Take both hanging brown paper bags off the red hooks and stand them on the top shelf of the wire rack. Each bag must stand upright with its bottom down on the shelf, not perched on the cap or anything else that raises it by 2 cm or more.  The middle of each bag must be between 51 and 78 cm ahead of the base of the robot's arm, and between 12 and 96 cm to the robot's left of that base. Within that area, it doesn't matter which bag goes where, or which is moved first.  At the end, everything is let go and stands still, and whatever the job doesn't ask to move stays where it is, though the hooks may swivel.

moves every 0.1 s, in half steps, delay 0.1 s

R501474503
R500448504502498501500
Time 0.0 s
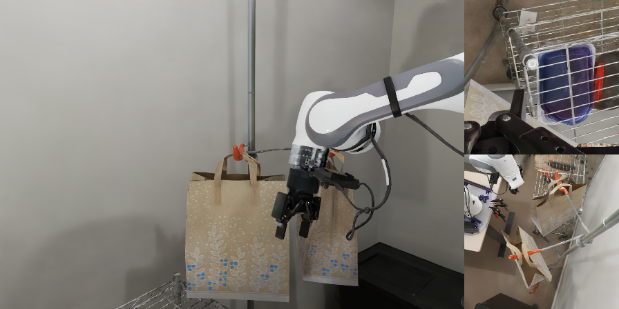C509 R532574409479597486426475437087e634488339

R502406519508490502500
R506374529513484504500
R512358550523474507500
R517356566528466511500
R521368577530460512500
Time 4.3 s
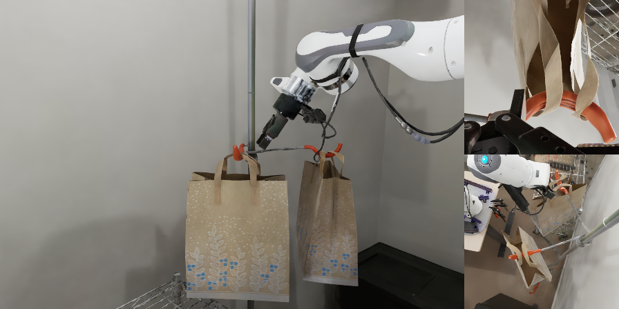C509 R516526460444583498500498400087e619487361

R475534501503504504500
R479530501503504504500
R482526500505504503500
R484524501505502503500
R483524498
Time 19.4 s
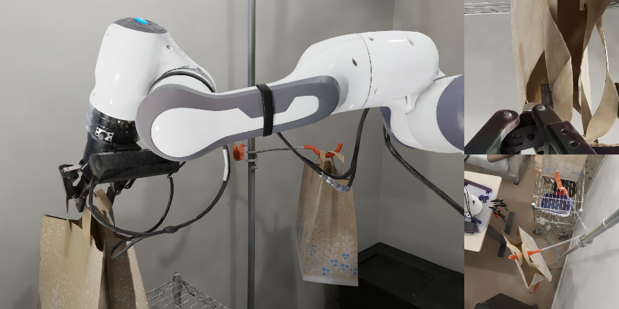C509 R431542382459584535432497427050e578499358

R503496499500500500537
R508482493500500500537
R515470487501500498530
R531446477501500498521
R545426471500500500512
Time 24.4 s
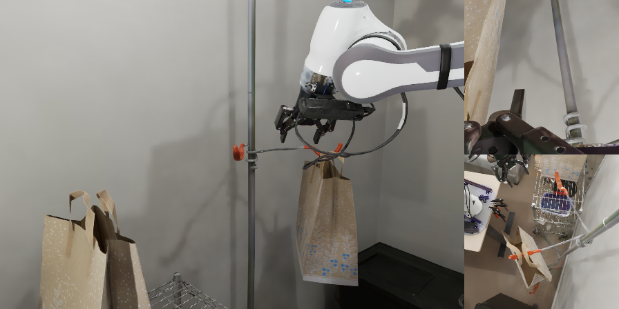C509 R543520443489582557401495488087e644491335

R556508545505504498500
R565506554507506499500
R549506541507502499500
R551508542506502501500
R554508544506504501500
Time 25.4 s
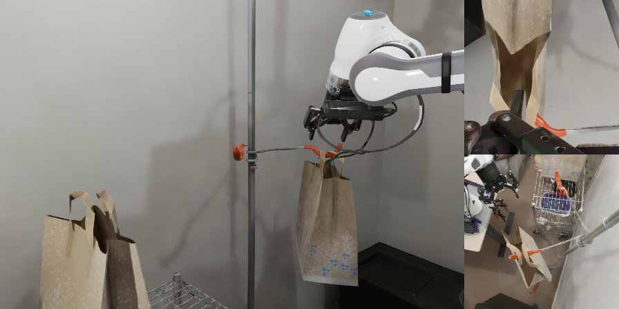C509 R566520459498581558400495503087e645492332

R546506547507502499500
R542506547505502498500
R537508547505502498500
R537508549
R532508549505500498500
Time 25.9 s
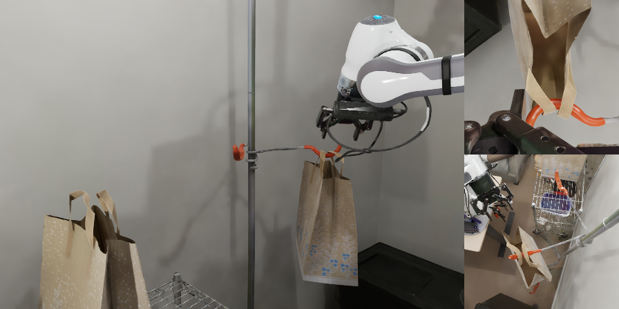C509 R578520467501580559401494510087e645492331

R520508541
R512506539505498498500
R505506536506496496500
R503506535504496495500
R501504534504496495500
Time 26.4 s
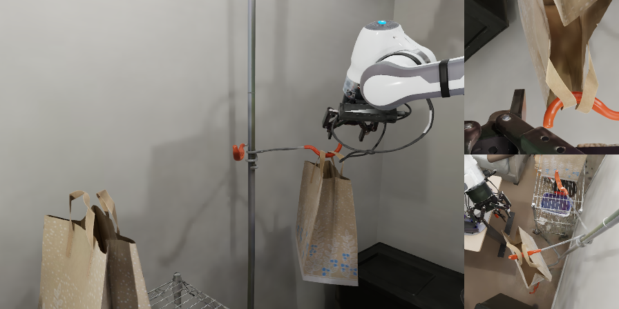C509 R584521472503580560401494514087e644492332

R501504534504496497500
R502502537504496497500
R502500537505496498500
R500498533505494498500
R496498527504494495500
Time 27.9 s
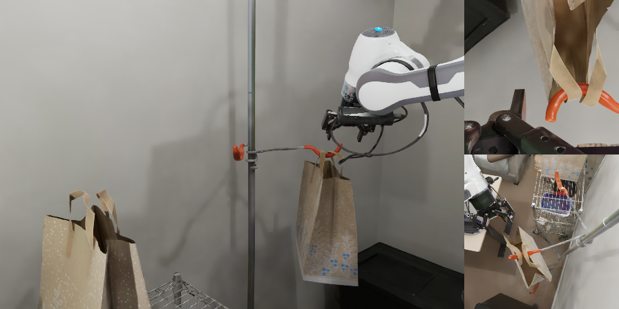C509 R585522478504579561401495513087e641491335

hold
hold
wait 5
R504520502506500501465
R505538507513500502465
R512564512521500501468
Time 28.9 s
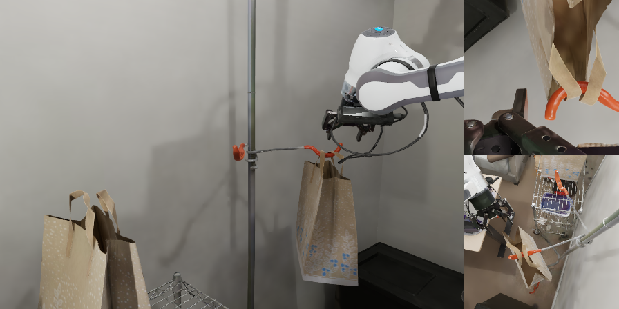C509 R585522479503578562401495512080e641490334

R516584512526504501478
R517594510527504504487
R513590504524504505500
R510568498518504504500
R505554498513502504500
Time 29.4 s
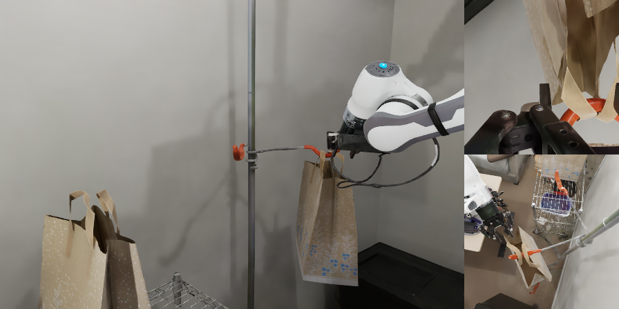C509 R588536484504569573401493512052e639491332

R501542503509502504500
R499538506507502503500
R498534508505502503500
R496532509505502503500
R496528509
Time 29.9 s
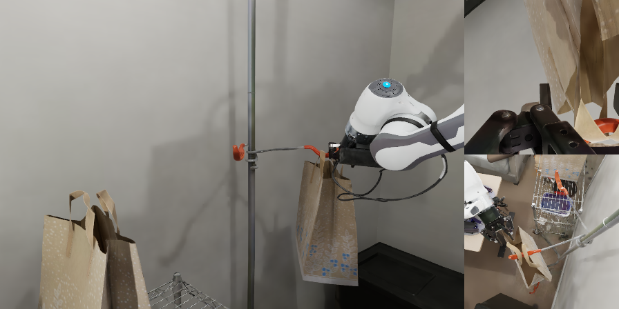C509 R589542485503565575401492512052e637490332

R494526508
R494526508
R494526508
R495524506
R494518504
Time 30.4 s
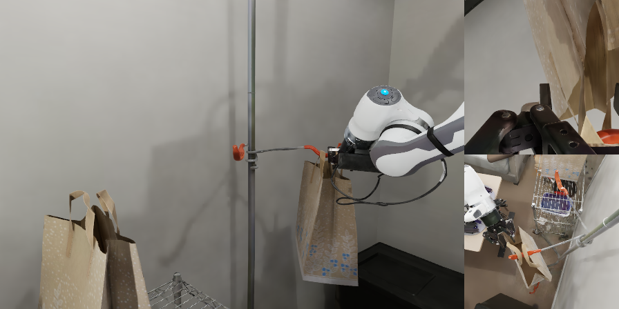C509 R589546488504565576401492512052e635489334

R494514499
R495508497
R493506497
R493506497
R493506497
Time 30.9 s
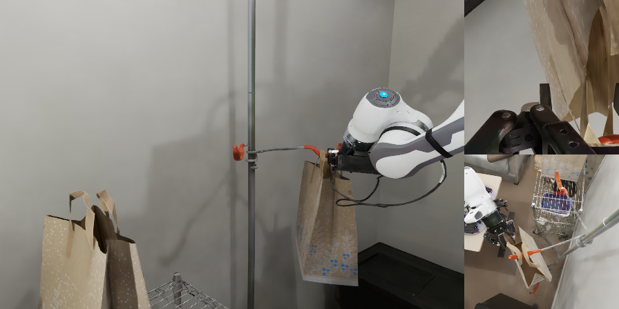C509 R589547488504565576401492512052e634489335

R495508496
R497508496
R499504497
hold
hold
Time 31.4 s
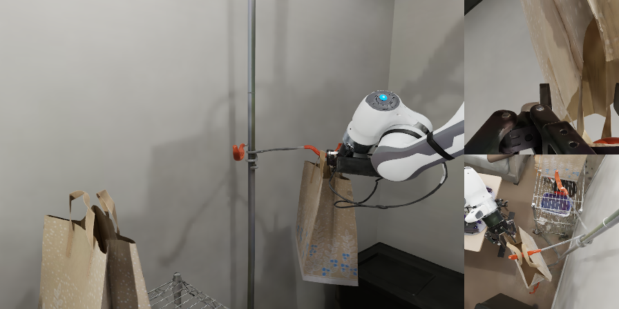C509 R588548488503564577401491512052e634489335

hold
R500498500500500500460
R500498500500500500460
R500498500500500500460
R500498500500500500460
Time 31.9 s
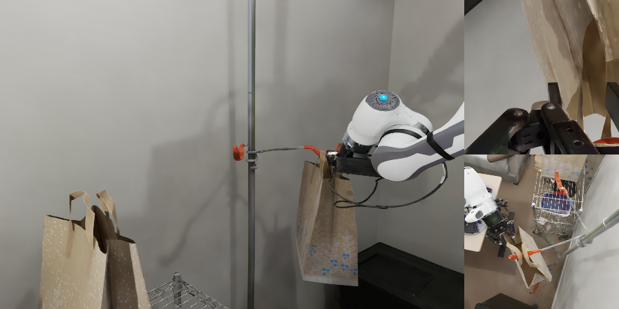C509 R588548488503564577401490512035e634489335

R500498500500500500470
R500498500500500500480
R500498500500500500489
hold
hold
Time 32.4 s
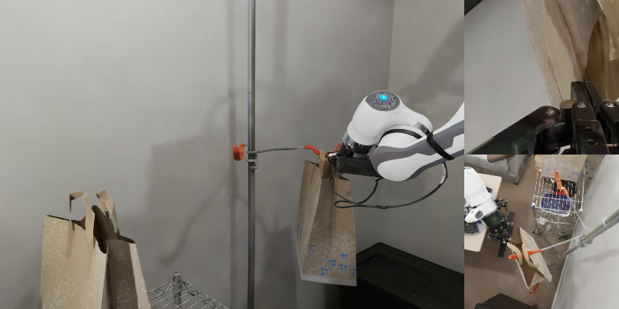C509 R588548488503564577401490512004e634489335

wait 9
R503490499498500495497
R505480498496500489497
R508470497494500484497
R511464496492500480497
R513462495490500480497
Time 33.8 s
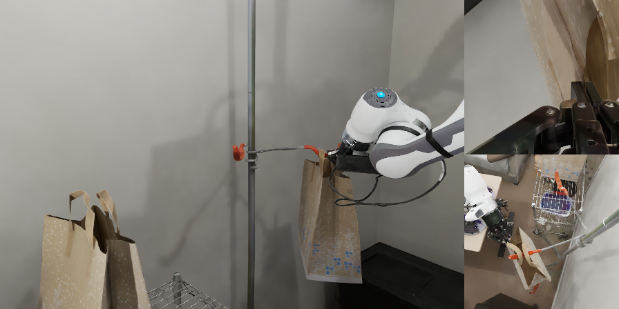C509 R589545488506564576401494513004e634489335

R514462494490500480497
R517466493490500480497
R518468491490500480497
R523470489488498479497
R526468488487498481497
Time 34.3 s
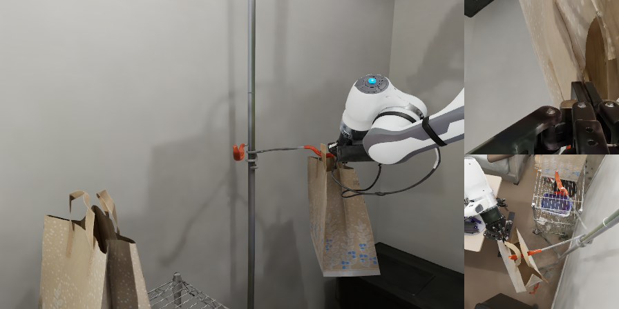C509 R591539487514566574401506513004e635489334

R534470485490498484497
R540472481491500487497
R546476478491500491497
R551478478492498494497
R555480478493498497497
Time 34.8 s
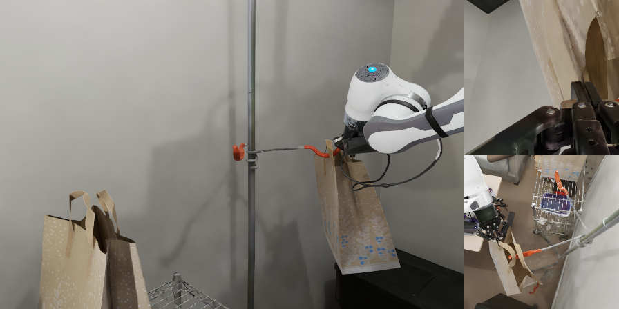C509 R597533485519566572402514513004e636490332

R560482478495498497497
R563490475
R560498471495498502497
R557508470495498502497
R542512473495498502497
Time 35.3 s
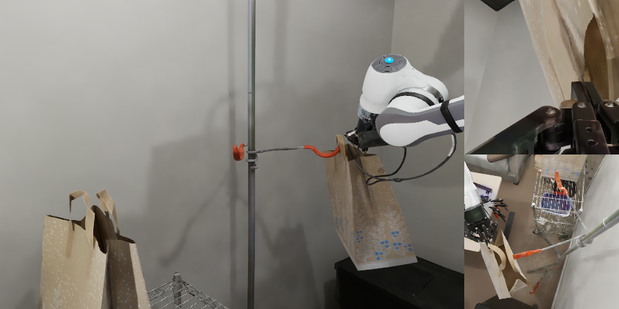C509 R606528483520566572402515514003e639492327

R534514476495496502497
R530516479495496502497
R528516483495496502497
R528516483495496502497
R526514483496496503497
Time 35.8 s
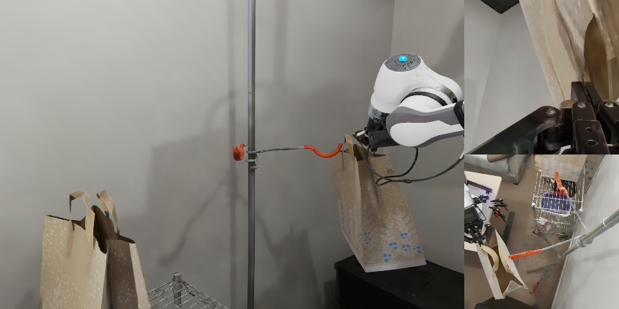C509 R611528480520566572402514514003e642494323

R525514485496496503497
R522512486496494503497
R517512488496494503497
R511512492496494503497
R508512493496494503497
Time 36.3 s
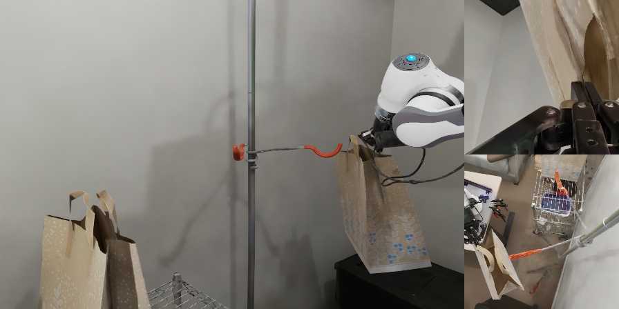C509 R615529479520566572402513515003e643495321

R504512495497494501497
R504512495497494501497
R504512495497494501497
R504510497
R504506497
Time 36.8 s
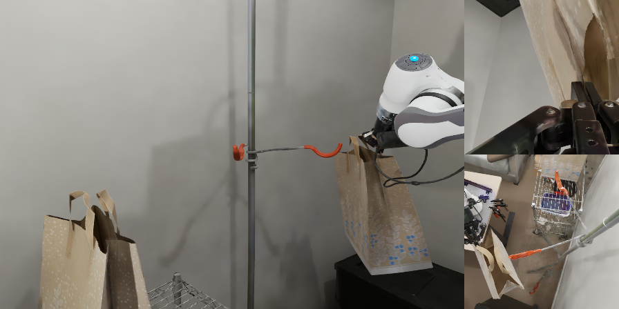C509 R615530478518567572402513513003e644496321

hold
hold
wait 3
R508502479501504503497
R514506458502506505497
R505510429503508508497
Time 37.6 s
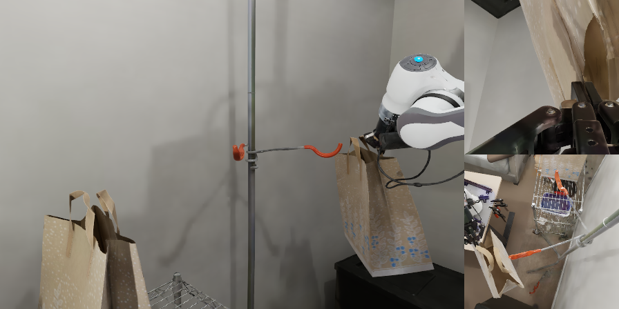C509 R616530477517568572401512512003e645497319

R493510408504510511497
R484512399506512512497
R475514395505514513497
R471516393505516513497
R469516394503516512497
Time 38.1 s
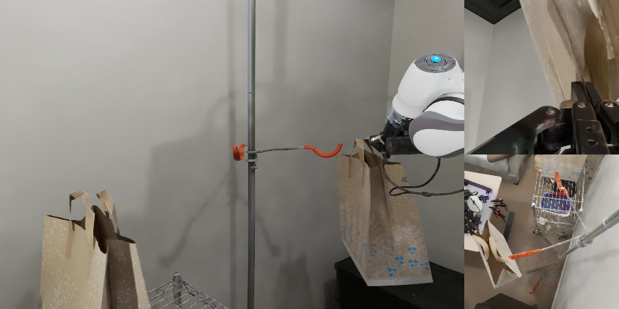C509 R613532464514567573401505514003e648504307

R480512417503514508497
R478512421503514508497
R472512420505512509497
R463512411504512511497
R471508426503510508497
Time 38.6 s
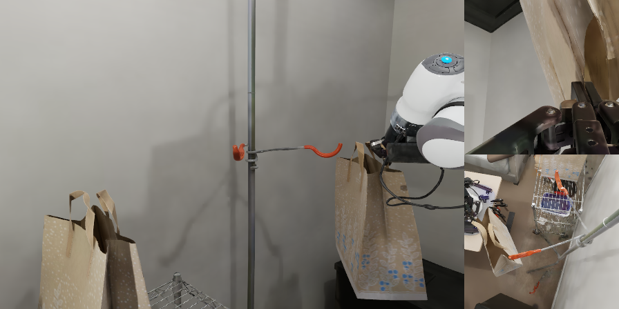C509 R606534450513566574401500517003e651514297

R467508424503508508497
R462508422503506508497
R452508415502506510497
R465506430503506508497
R462504431501504507497
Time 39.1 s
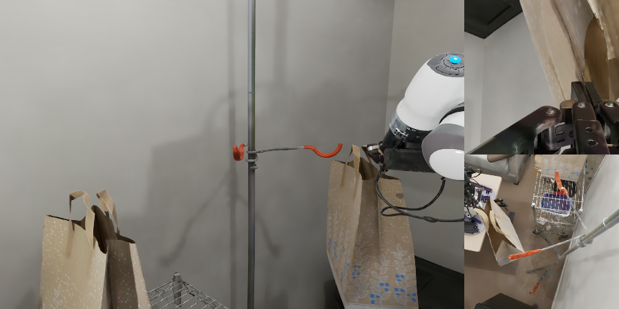C509 R597536437510565575401496516003e655523291

R458506431501500507497e547542500
R446506423501498507497e550540506
R459504438
R454502438500498504497
R449502440500496504497
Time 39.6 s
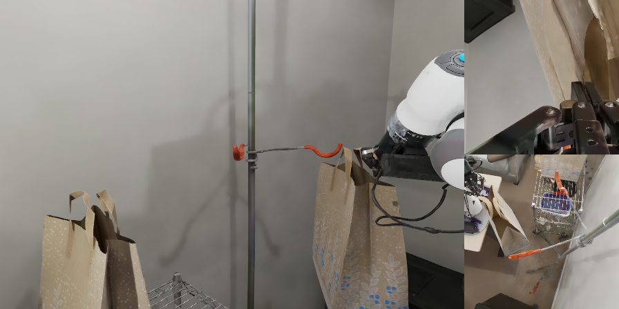C509 R587537426504565576401493511003e661530291

R438502435500492504497
R454502447
R450500447499494502497
R445500449499490502497
R431498445499488502497
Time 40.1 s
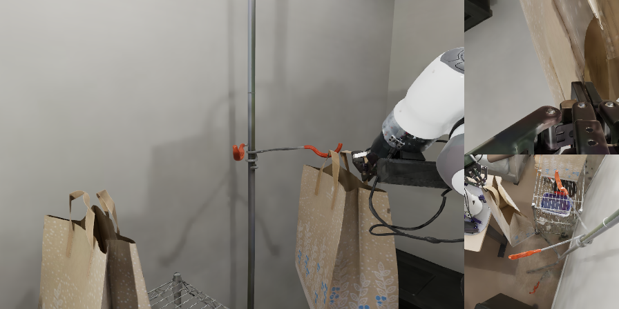C509 R576537417496565576400492501003e666532293

R446496456499492502497
R438494459497488501497
R425492462496486503497
R408490460496480503497
R423490472497486501497
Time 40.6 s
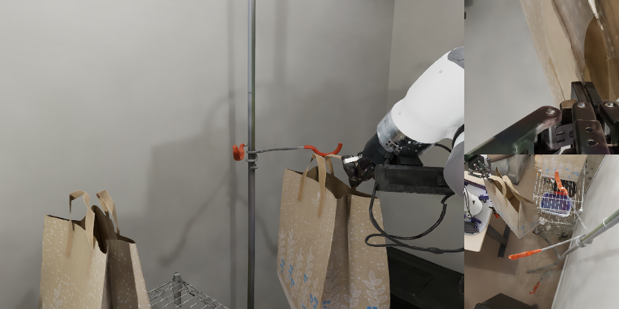C509 R565538409486565575401491489003e670531297

R418490476498484499497
R410488479496482498497
R396488477496476498497
R414490481496482498497
R411490486495480497497
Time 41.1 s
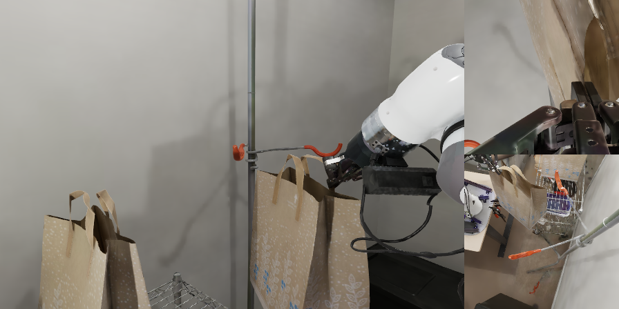C509 R551538405475565572404490475003e670524303

R405490490496478498497
R395490492496474498497
R414492494495480496497
R411494501495480496497
R404492507495478496497
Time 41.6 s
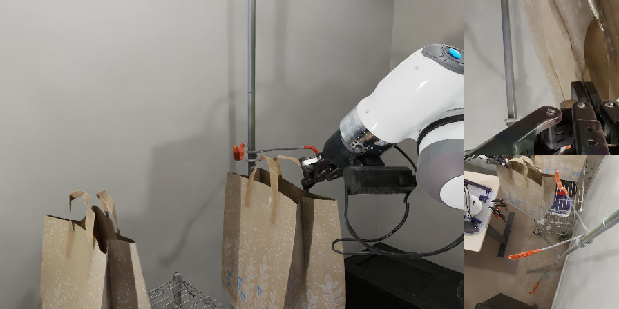C509 R536537404465565568408491462003e665514309

R393492511495474497497
R413494511495480497497
R409496518495482496497
R405496523495480496497
R394496527497478496497
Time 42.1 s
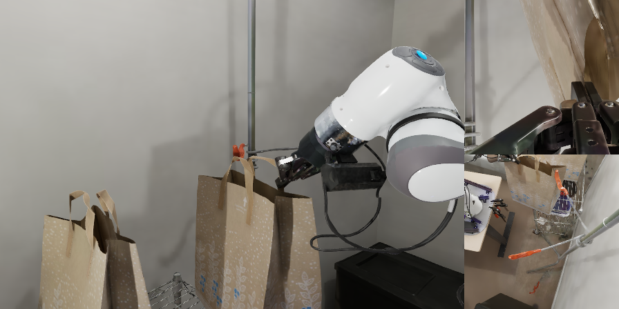C509 R522537405456565562414490450003e658504316

R413498525497482496497
R408500529498484495497
R405502532498482495497
R394502536500480496497
R412502531500484496497
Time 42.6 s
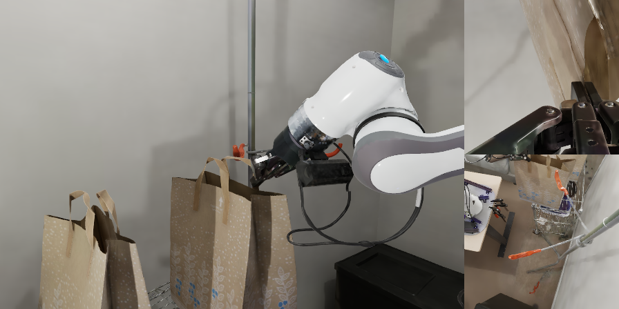C509 R508538409450566555421490440003e647496324

R408508534500486496497
R405512536500484496497
R397514539500482496497
R413512534500486496497
R418520532500488496497
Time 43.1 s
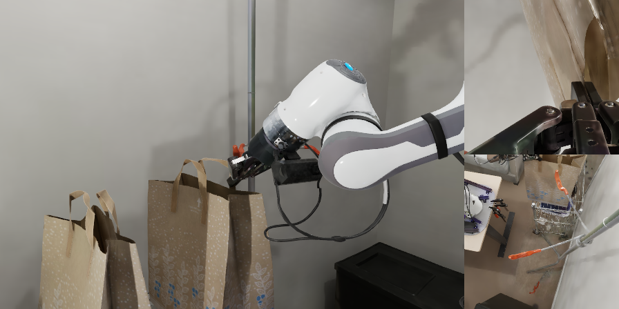C509 R495540415445567550427490432003e636490334

R424524528499490497497
R431526524499490497497
R437526521500490496497
R446522516502492496497
R455520511501494498497
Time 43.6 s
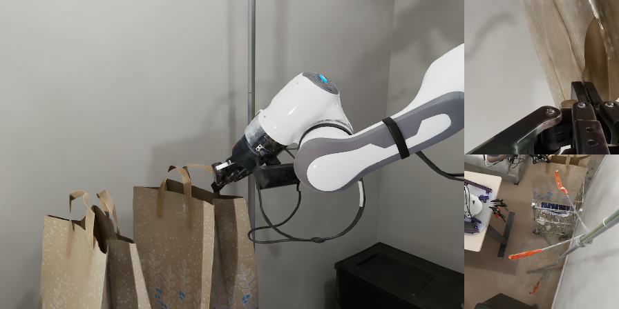C509 R486544420443568546431490428003e627487342

R463520507
R469520505
R473520505
R474518503
R475520506
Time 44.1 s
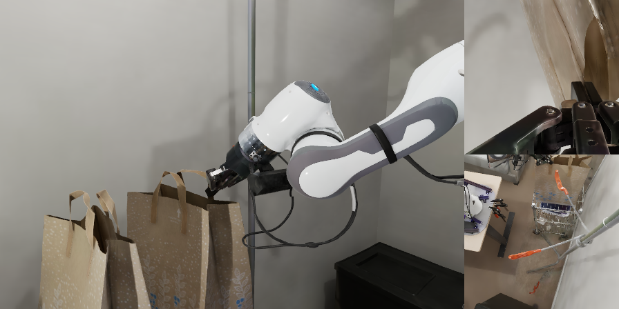C509 R483548421442568545433491427003e623486345

R478514505
R480510504
R481506502
R482504500
R482502500
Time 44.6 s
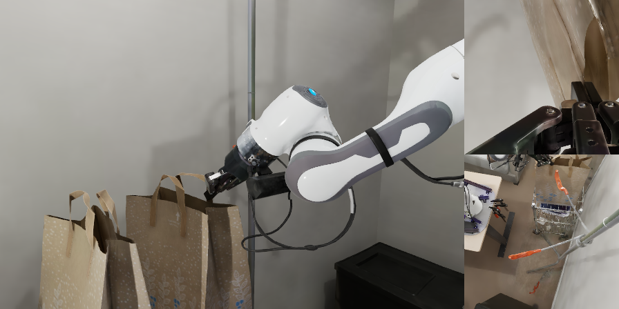C509 R482550422442568545433491426003e622486346

R484502501
R487502500
R492502498
R496500498
hold
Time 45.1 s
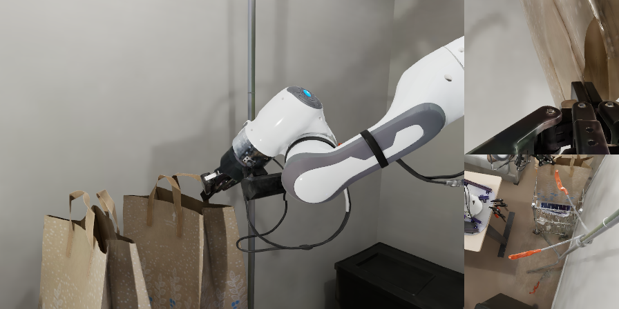C509 R480550422442567545433491427003e620486347

R504500500
R504500500
R506502501
R506502501
R505502498
R505500498
R505500498
R504498500
R505498498501498498540
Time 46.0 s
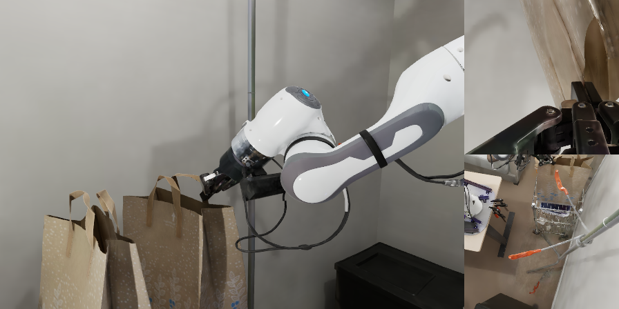C509 R479550422442568545432491427003e620486347

R505496498501498498540
R513486491500498500540
R520480485500498500540
R533462474500498500540
R545452462498498499540
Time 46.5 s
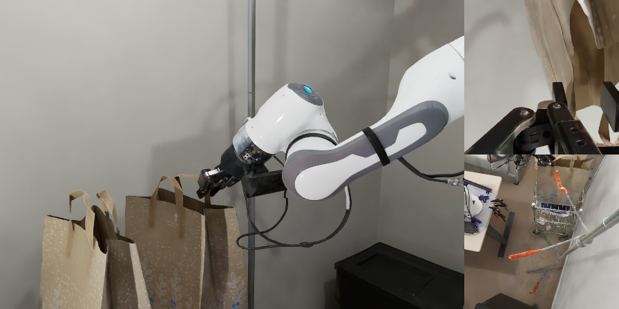C509 R480547422442567546432491427037e622486346

R551436458499496497540
R556424458497496496536
R551418462496496498528
R542414467496494498518
R530422474498494499510
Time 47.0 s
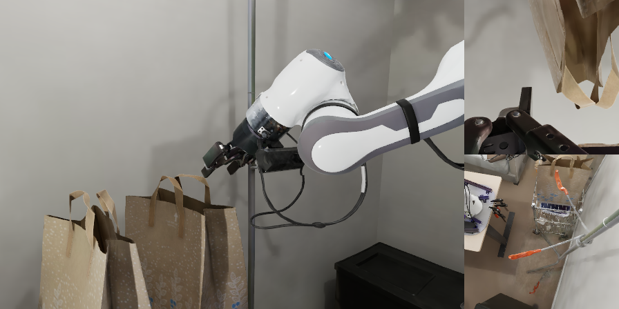C509 R488533416443567547431492428082e632488340

R518432480496494498500
R508462488496494498500
R499486493496492498500
R495502497496492498500
R492510498495492497500
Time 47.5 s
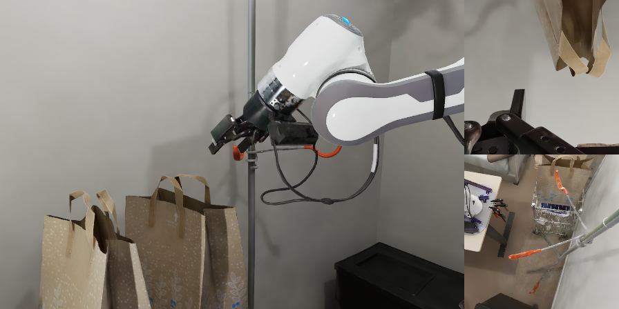C509 R492521413443566548431492428087e638489338

R493510497495492497500
R493510497495492497500
R492508498496494498500
R491506500
R493504501
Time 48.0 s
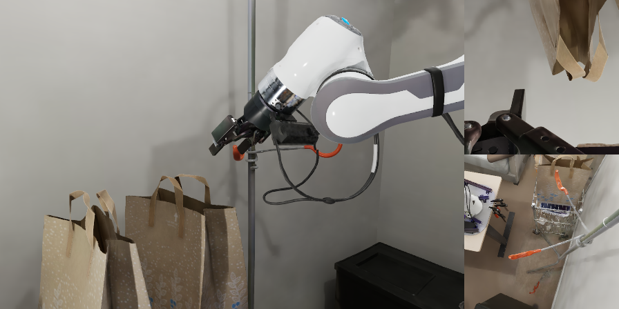C509 R492522413442568545432492427087e638489339

R493500501
R495498502
R497496501
hold
hold
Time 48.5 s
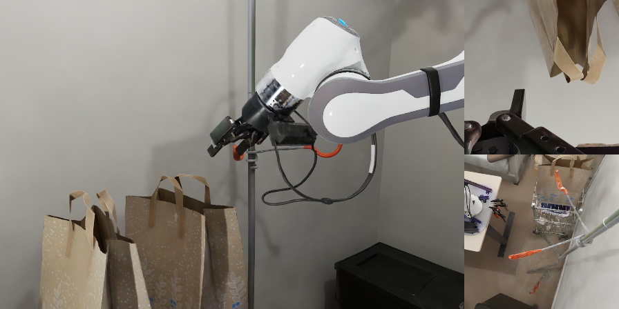C509 R491523413442568545433492426087e638489339

hold
hold
hold
hold
hold
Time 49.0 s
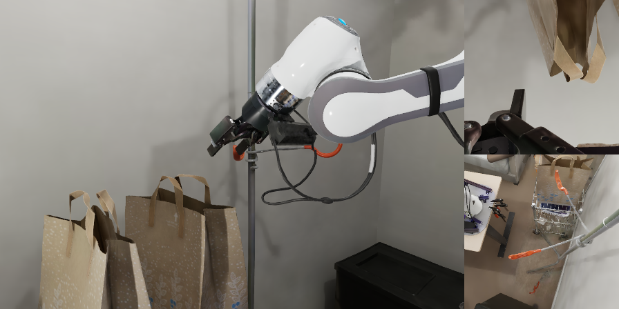C509 R491522413442568545433492426087e638489339

hold
hold
hold
hold
hold
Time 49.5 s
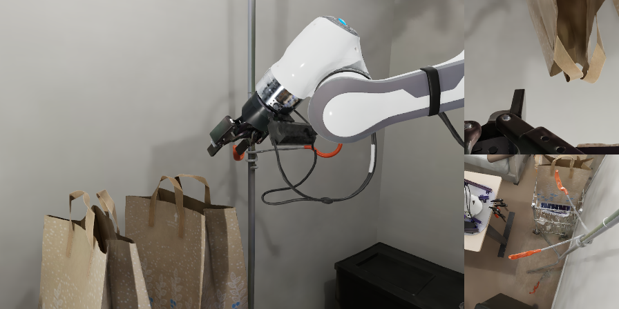C509 R491522413442568545433492426087e638489339

hold
hold
hold
hold
hold
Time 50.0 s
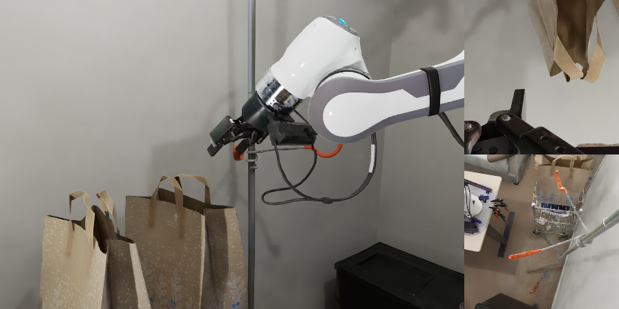C509 R491522413442568545433492426087e638489339

done
